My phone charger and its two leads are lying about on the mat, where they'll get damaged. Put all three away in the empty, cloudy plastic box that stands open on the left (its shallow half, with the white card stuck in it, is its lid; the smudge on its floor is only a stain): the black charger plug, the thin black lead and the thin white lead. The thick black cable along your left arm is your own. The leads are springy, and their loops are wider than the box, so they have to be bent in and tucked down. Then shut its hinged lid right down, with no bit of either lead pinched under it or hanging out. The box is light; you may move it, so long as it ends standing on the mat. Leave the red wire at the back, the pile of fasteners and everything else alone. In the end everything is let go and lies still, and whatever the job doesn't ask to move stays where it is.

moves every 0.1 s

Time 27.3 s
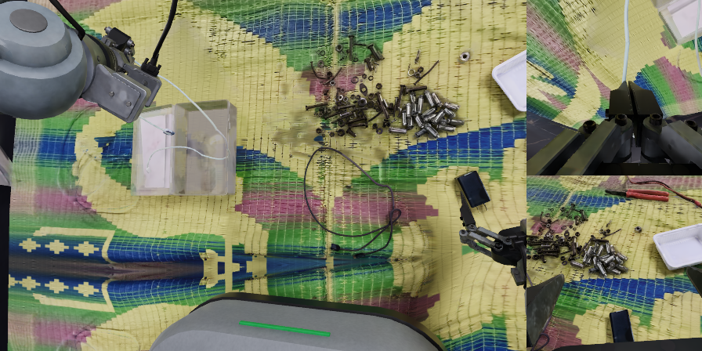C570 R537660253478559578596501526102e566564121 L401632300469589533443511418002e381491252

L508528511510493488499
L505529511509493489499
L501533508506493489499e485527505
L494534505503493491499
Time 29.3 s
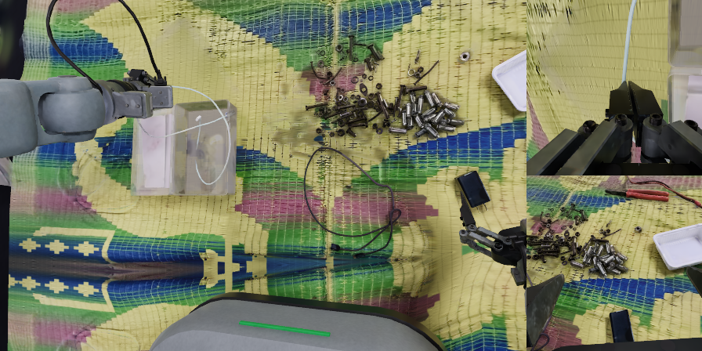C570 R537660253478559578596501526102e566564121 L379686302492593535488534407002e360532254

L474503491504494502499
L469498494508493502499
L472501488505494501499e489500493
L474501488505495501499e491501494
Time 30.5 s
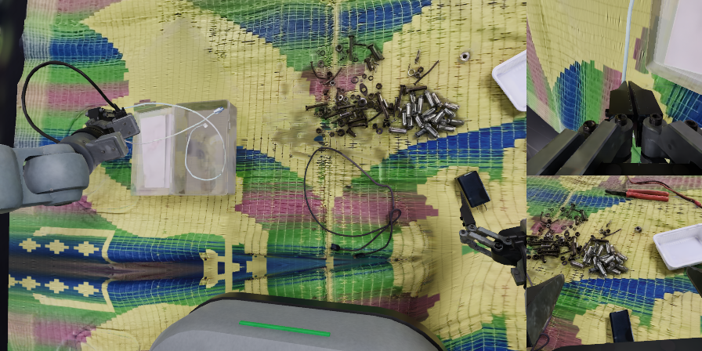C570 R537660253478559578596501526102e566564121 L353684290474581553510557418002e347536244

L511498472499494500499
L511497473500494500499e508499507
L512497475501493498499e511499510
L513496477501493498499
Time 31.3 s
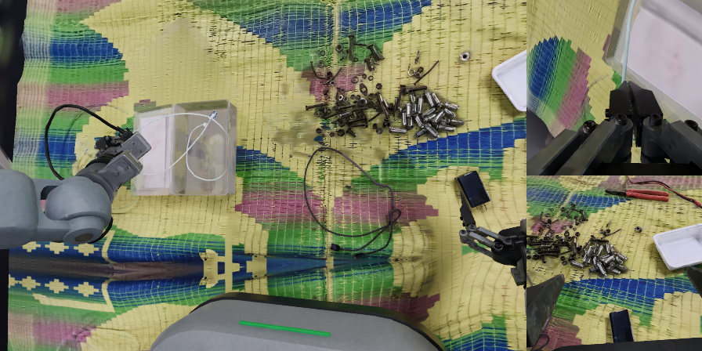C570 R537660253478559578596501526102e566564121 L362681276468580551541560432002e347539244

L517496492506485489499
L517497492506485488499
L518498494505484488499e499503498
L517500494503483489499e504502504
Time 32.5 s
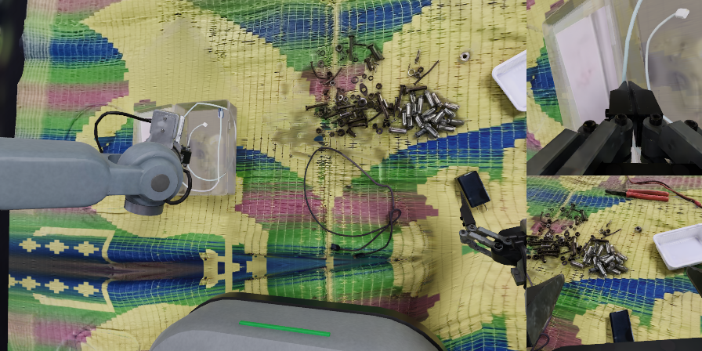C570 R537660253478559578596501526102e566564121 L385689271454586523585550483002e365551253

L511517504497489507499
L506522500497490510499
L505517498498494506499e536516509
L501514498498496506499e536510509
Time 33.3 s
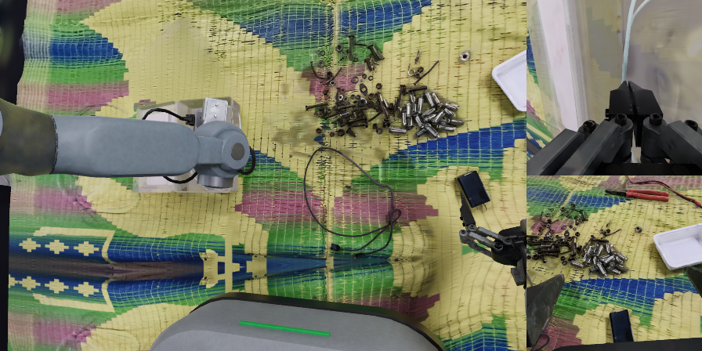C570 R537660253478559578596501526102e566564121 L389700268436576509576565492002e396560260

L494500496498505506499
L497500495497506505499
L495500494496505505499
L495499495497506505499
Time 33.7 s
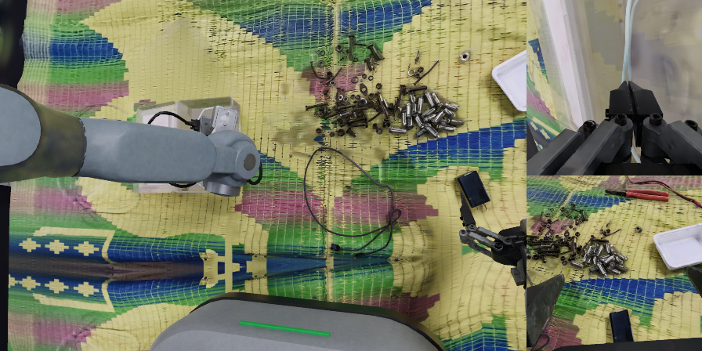C570 R537660253478559578596501526102e566564121 L388700266431572511570569484002e405561260

L495498495497507505499
L496498494497505503499
L498499496498502502499
hold
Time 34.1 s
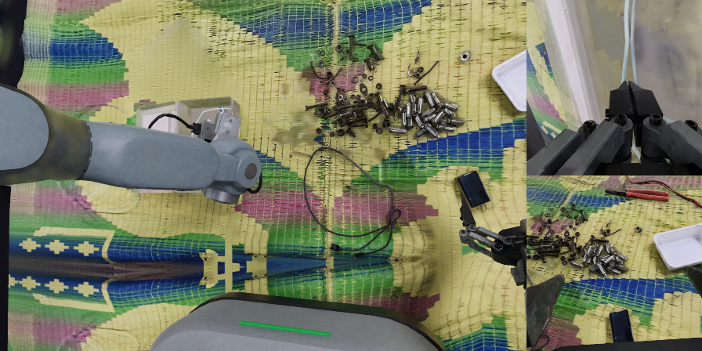C570 R537660253478559578596501526102e566564121 L387699265430570513568571479002e407561260

hold
hold
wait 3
L500500500500500500517
L500500500500500500517
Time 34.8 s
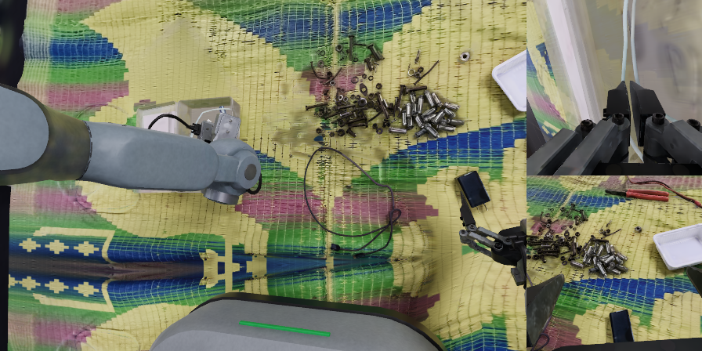C570 R537660253478559578596501526102e566564121 L387699264430570513567571478010e407561260

L500500500500500500513
hold
hold
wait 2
L508489499
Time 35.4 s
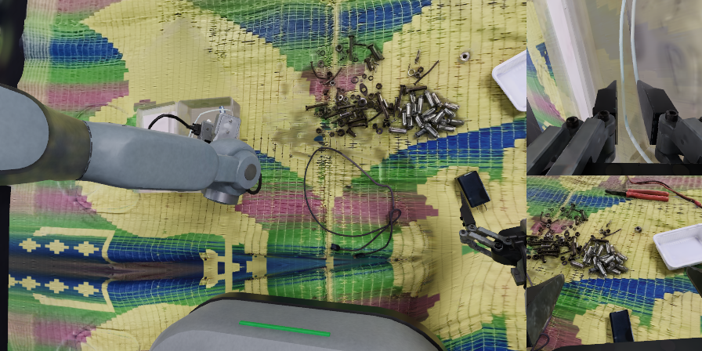C570 R537660253478559578596501526102e566564121 L387699264430570513567571478017e407560260

L515478498
L521472498e484486504
L520471498e479489503
L518477496502500493500
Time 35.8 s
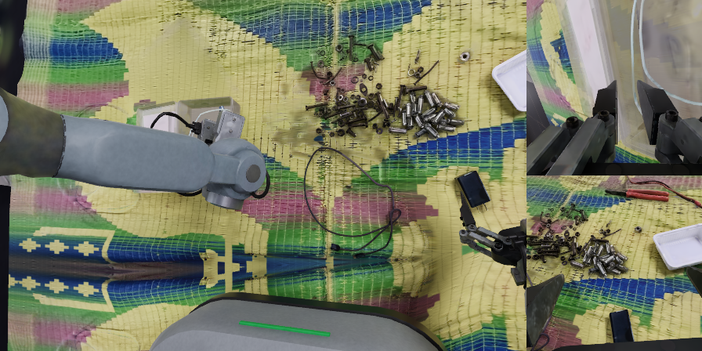C570 R537660253478559578596501526102e566564121 L393688264431571514568570479017e401555262

L516481499505501488500
L510481498506501486500e457478500
L510482498507502485500e451481496
L510483494507501484500
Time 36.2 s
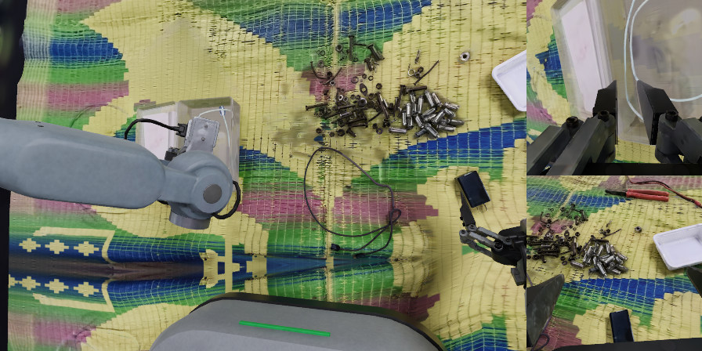C570 R537660253478559578596501526102e566564121 L397681264447581523580557483017e386545262

L512483495507502484500
L509482497507502484500
L507482496506502484500
L506481496507501485500
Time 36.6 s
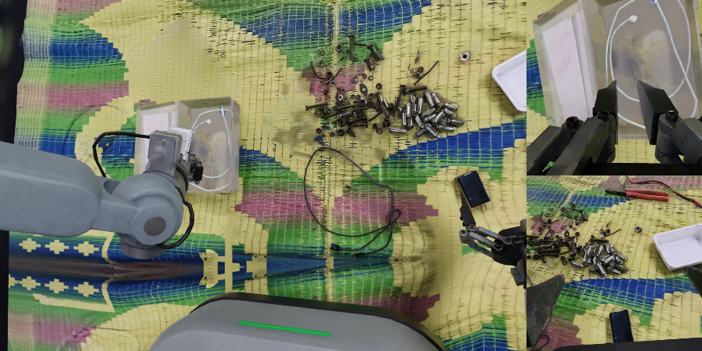C570 R537660253478559578596501526102e566564121 L402674264468589533591538485017e373536259

L507481497507501485500
L504490496503501491500e485486493
L499496497e498493499
hold
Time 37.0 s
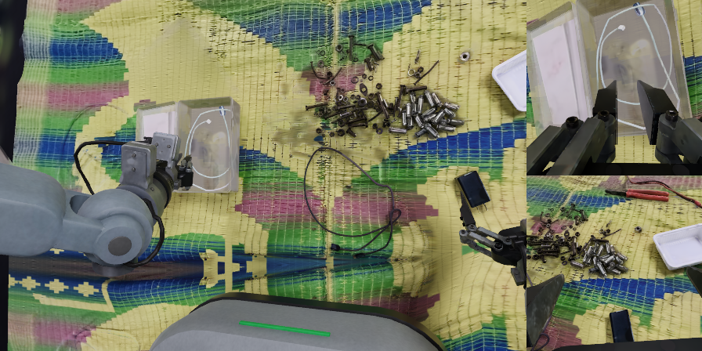C570 R537660253478559578596501526102e566564121 L403671263478590537595529485017e367532257

hold
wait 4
L514503499499500499500
L529506497497500497500
L538507497497500496500
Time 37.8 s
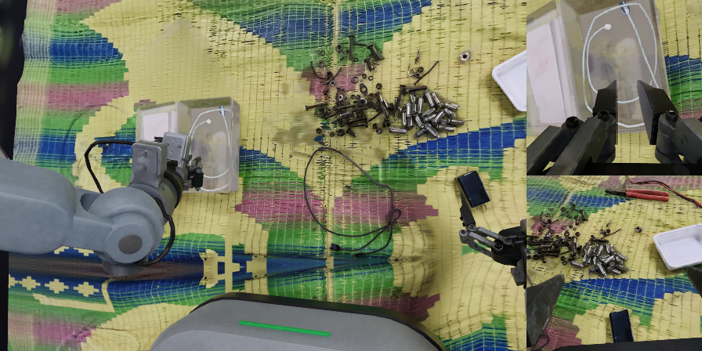C570 R537660253478559578596501526102e566564121 L410672262480592535595526485017e370533258

L524505498
L524505497498500498500
L530507496496499498500e520509507
L538507497496500497500e523510508
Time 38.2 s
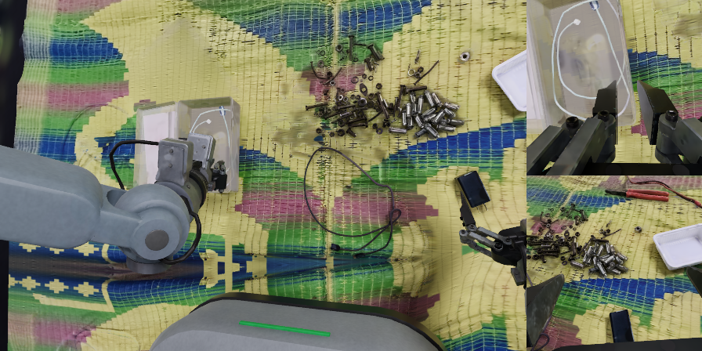C570 R537660253478559578596501526102e566564121 L421674260483594531596523485017e376537261

L525504500
L524505498498500498500
L531508496497500497500
L538508497497500496500
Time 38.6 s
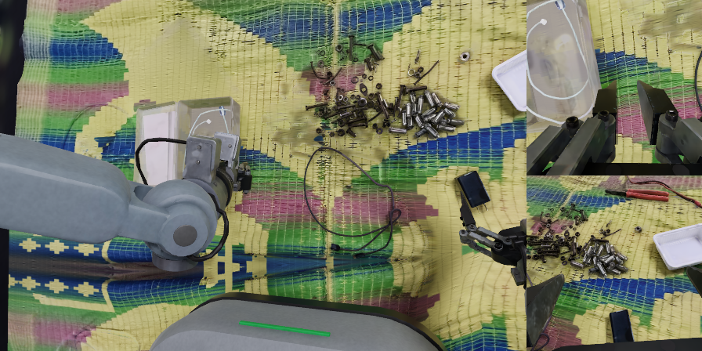C570 R537660253478559578596501526102e566564121 L433676258486595527597519484017e382541262

L523505498
L522509498498500498500
L527515496496500497500
L529514497496500497500
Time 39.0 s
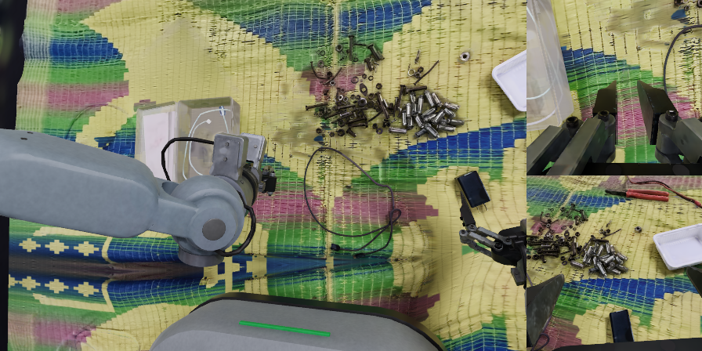C570 R537660253478559578596501526102e566564121 L443680257489597523598515483017e387546262

L523519499496499497500
L524526498496499496500e507526496
L516522499497499497500
L513525499497500497500
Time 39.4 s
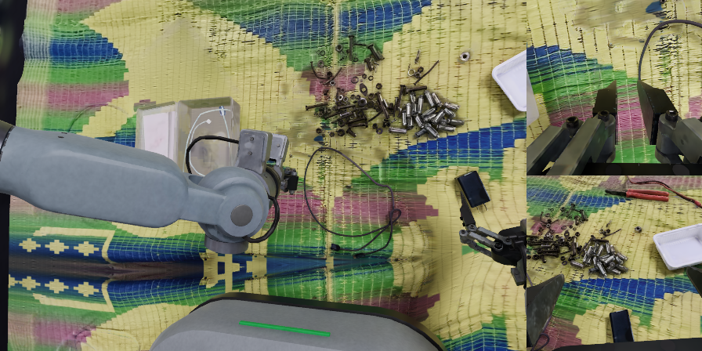C570 R537660253478559578596501526102e566564121 L451689256494598518598509483017e390554261

L510529500496500497500
L507529499496499498500
L503516501
L503513500499500499500
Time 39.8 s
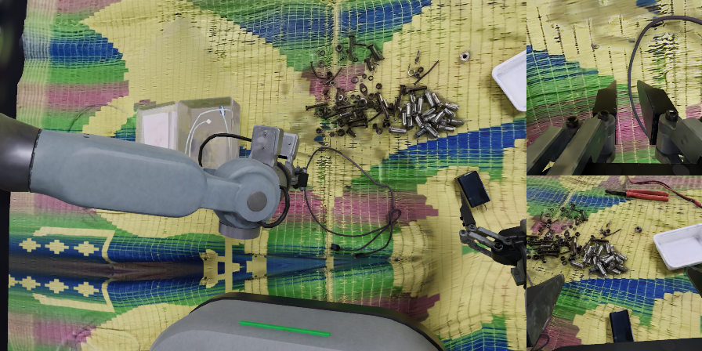C570 R537660253478559578596501526102e566564121 L454697256497599514598505483017e392559260

L505515499498500498500
L502516498
L500513500
L500511500499500499500
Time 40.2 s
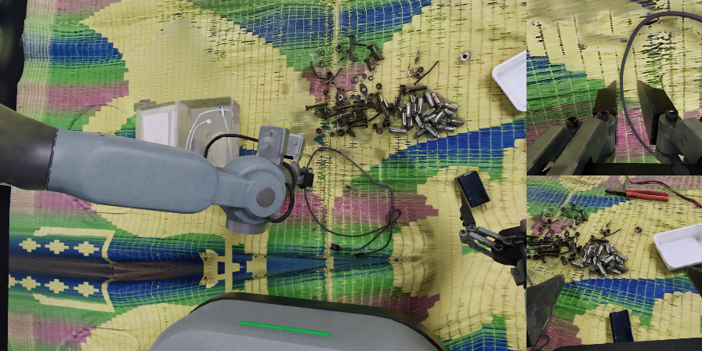C570 R537660253478559578596501526102e566564121 L456702255499599512599503483017e396560260

L500509500
L499508500
L502508499499500500500
L501509500
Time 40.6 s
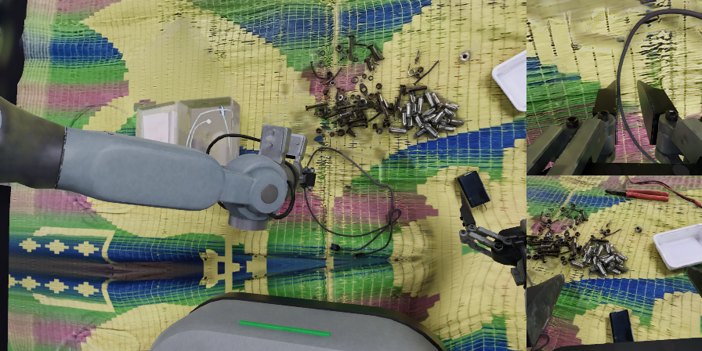C570 R537660253478559578596501526102e566564121 L456705255500599511599502484017e399560260

L500506501
L499503500
hold
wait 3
L500504498499501499500
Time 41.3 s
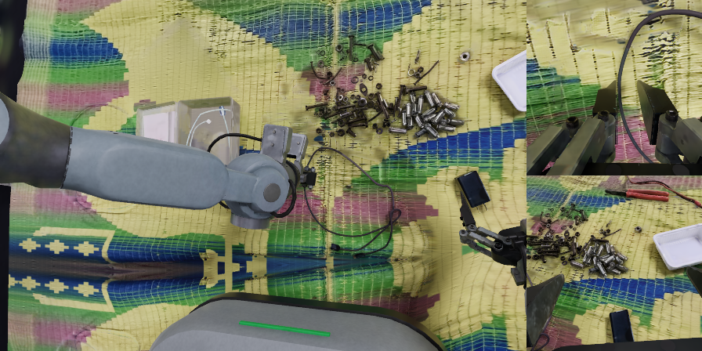C570 R537660253478559578596501526102e566564121 L456707255500599510599502483017e401560260

L501506498499503499500
L499506498499503500500
L500506498499503500500
L499507499500503500500
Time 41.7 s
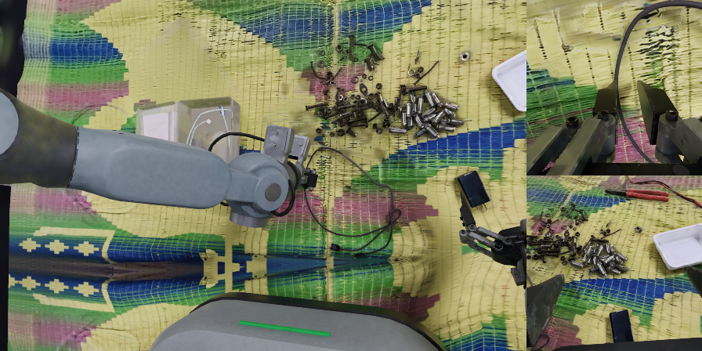C570 R537660253478559578596501526102e566564121 L457709254501600509598501479017e403560260

L499506499
L499505499
L499504500
L499503501
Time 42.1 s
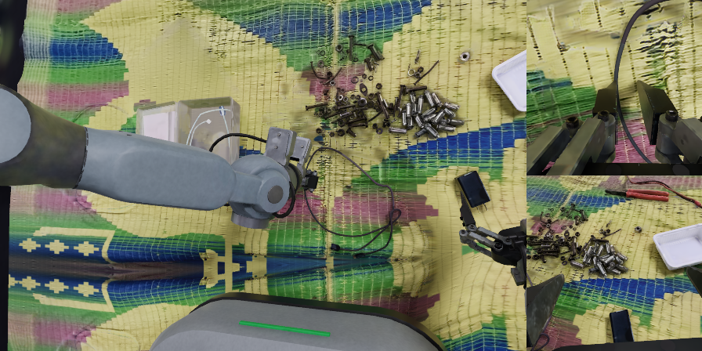C570 R537660253478559578596501526102e566564121 L456711254501600509598501478017e406560260

L499503501
L500500500
hold
L500499500
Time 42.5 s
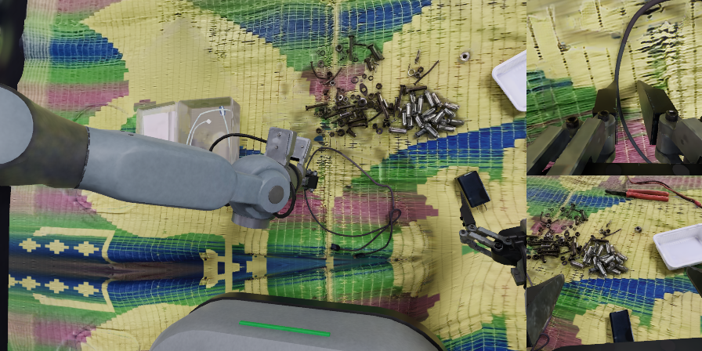C570 R537660253478559578596501526102e566564121 L456711254501600509598501478017e406560260

L500498500
hold
L499500501
L499501501
hold
hold
hold
hold
L500501501
L500502501
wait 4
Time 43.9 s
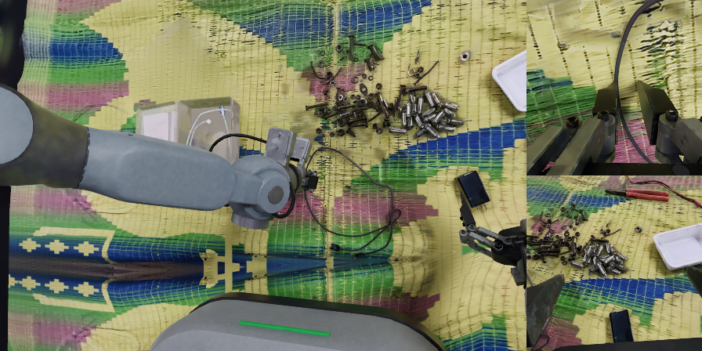C570 R537660253478559578596501526102e566564121 L456711254501600509598501478017e406560260

L500502500500500500483
L500502500500500500483
L501502499500500500491
hold
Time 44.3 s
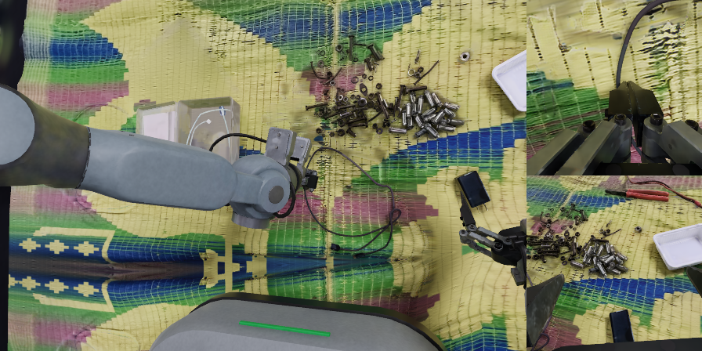C570 R537660253478559578596501526102e566564121 L456711254501600509598501478003e406560260

hold
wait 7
L500497499499501500498
L500492500499502500498
L500482501499503499498e478494502
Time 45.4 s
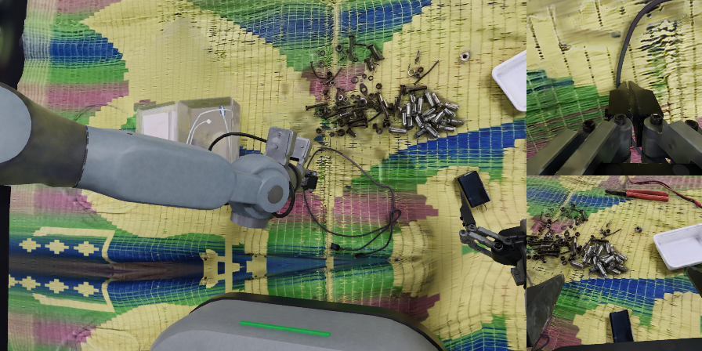C570 R537660253478559578596501526102e566564121 L456709254501600509597501476003e405558261

L499474502499504499498e469492502
L501466500499504498498
L505461500499506498498
L502459502499507498498e475475503
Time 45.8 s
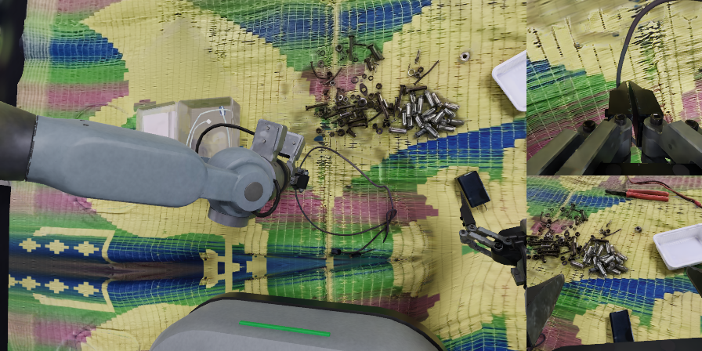C570 R537660253478559578596501526102e566564121 L455697254503600507595499469003e396551263

L501459503499507498499e471478501
L501459501499507497499
L504459502500508497499
L502459503499511496499
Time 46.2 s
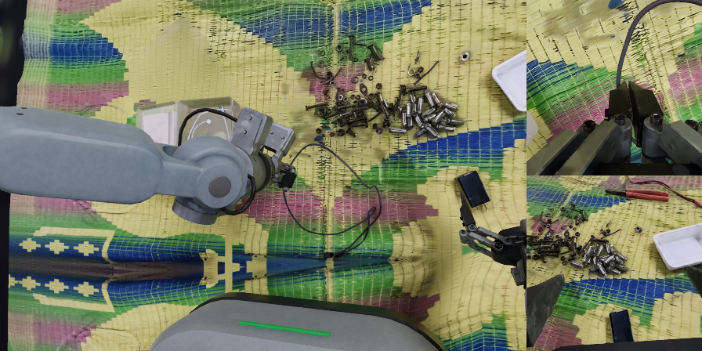C570 R537660253478559578596501526102e566564121 L455681255507600505591495458003e387541263

L503459503499514495498e478469497
L500459505500514495499e475470495
L503460502500515494499
L503460503500516494499
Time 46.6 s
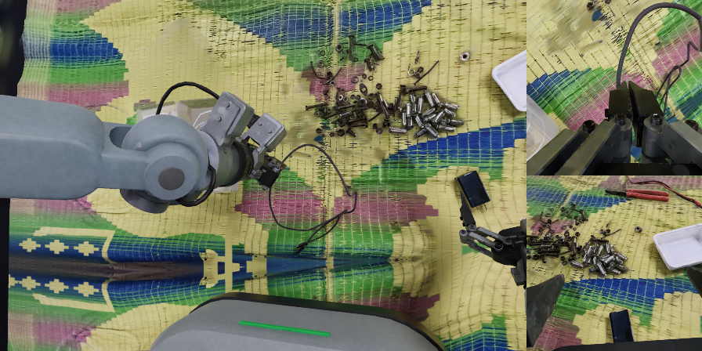C570 R537660253478559578596501526102e566564121 L455666256516599501579488440003e378528261

L501460504500516494499
L498461507501516494499
L495463508502515494499
L489468512502515493499
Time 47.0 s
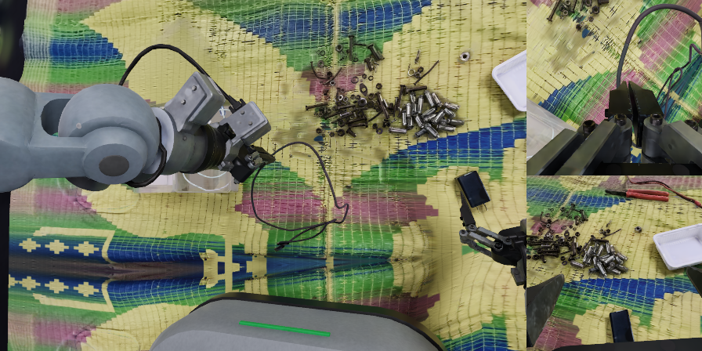C570 R537660253478559578596501526102e566564121 L454651259526597497561482423003e370516257

L484472514502515493499
L478475519503514494499e487466484
L476476522504514494499e492464485
L473477525505514494499
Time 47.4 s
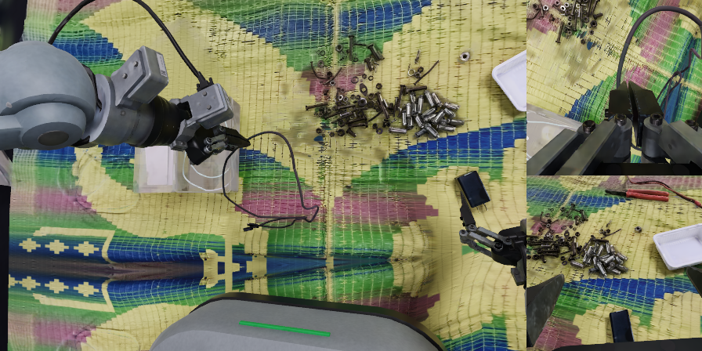C570 R537660253478559578596501526102e566564121 L447641265535594494539479410003e363505250

L473478524505513493499
L475480523504512493499
L475481523504511493499e487489486
L475486522504510493499
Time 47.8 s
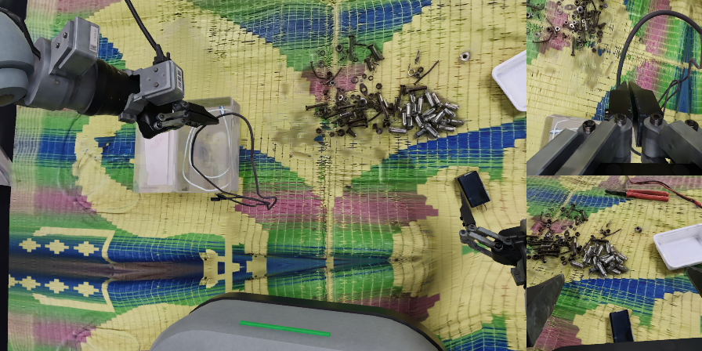C570 R537660253478559578596501526102e566564121 L437633273544589490518481404003e355501244

L475490520503508493499
L476493518502507493499
L476495518502506493499
L485499512501503496499
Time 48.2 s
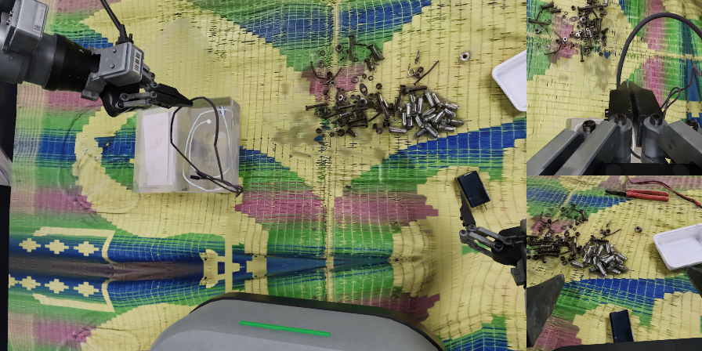C570 R537660253478559578596501526102e566564121 L428631279551585487506482402003e351502241

L486500510501502497499
L488497508501504495499
L485498511502503495499
L491500507501502498499
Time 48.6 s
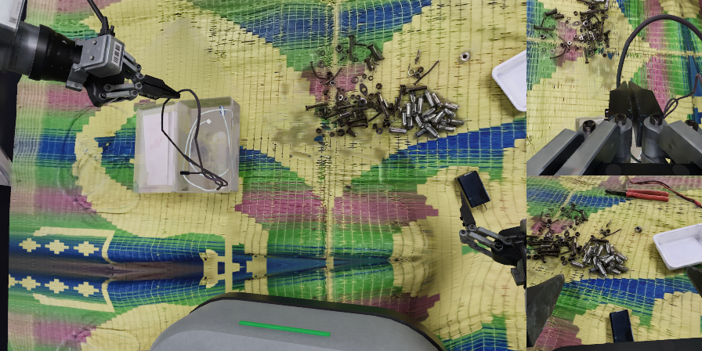C570 R537660253478559578596501526102e566564121 L424630282556582486500483401003e349505241

L493501506501501498499
L495500506502502498499
L494500507502502498499
L495500506501502498499
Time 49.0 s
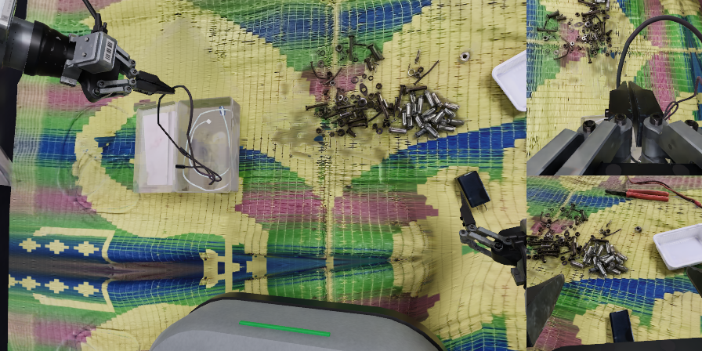C570 R537660253478559578596501526102e566564121 L421630284558580485497484401003e348506241

L495500506501501498499
L495500507502501498499
L497500505
L499499503
